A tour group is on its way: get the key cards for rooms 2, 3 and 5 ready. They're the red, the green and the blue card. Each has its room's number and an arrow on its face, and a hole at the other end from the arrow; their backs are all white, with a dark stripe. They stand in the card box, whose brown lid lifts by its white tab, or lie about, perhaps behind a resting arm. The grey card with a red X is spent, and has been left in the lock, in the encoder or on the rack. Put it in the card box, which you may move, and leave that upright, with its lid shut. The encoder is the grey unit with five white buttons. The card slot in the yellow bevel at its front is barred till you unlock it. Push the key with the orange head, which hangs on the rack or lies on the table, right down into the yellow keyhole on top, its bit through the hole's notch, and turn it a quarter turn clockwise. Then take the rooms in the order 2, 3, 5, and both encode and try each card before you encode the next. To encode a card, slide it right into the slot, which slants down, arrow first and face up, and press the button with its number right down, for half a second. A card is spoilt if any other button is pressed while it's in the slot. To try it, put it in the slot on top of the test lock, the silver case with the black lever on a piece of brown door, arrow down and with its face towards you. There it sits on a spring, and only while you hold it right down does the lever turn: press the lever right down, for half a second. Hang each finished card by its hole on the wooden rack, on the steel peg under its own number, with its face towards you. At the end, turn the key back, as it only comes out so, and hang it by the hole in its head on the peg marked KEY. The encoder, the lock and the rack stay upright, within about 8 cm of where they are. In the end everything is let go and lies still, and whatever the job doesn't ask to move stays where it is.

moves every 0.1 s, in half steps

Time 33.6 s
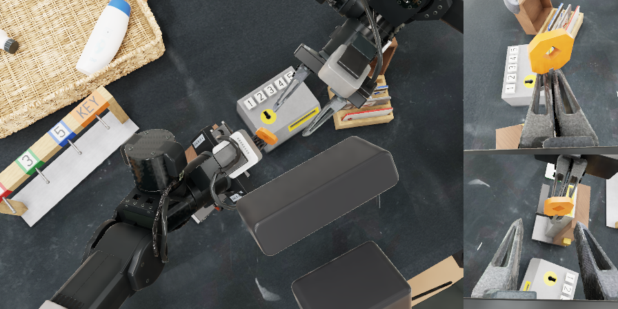C578 R515647293440549437422483561050 L508658290571540558557515419007

L518500505503508499494
L518502505502508501494
L519502504500506500494
L519500504500506500494
L512502502
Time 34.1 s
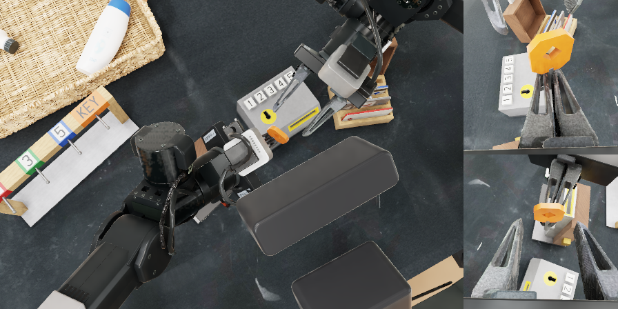C578 R515647293440549437422483561050 L511658290574539555553517417007

L505504503
L503504502
L503504502
L502504501
L502504501
L502502501
hold
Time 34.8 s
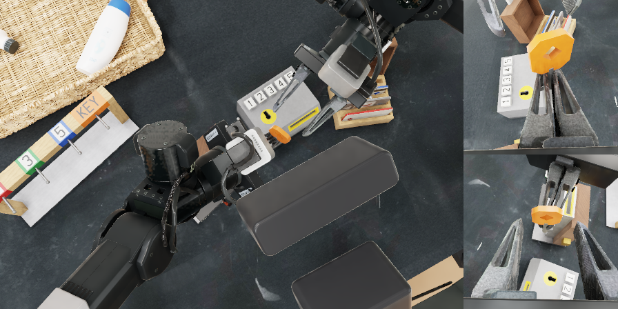C578 R515647293440549437422483561050 L512658290574539554552517417007

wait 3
R497504496499502502500
R495508493500502504500
R499510486499498502500
R503506483
R502504488
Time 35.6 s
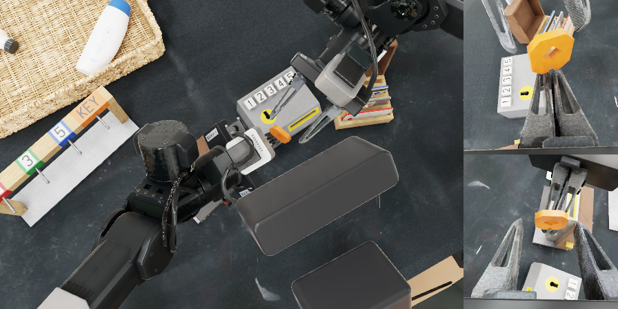C578 R515649291440548436422483560050 L512658290574539554552517416007

R498504492
R491502495501502503500
R487504495
R489504496503500504500
R493502496
